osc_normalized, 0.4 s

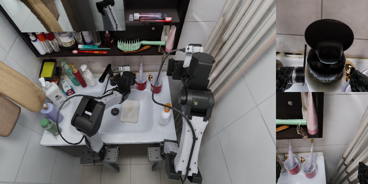R 265 -222 483, 93 -8 -37, -9 -100 0, 94. L 463 41 160, 92 6 -40, 6 -100 1, 72. Camera -160 -32 946, 53 -1 -85, -2 -100 -1

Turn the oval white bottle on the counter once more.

[0.000, 0.000, 0.000, 0.000, 0.000, 0.000, -1.00, -0.147, -0.062, 0.018, 0.005, -0.010, -0.241, -0.57]
